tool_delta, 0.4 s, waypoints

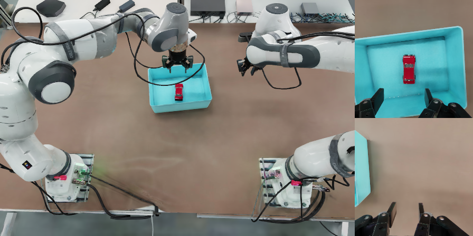R 315 846 617, 0 100 0, 100 0 10, 38. L -13 867 650, 0 100 0, 100 0 -2, 68. Camera 1073, -2 91 42, 100 2 0

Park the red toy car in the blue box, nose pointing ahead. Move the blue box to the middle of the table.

done
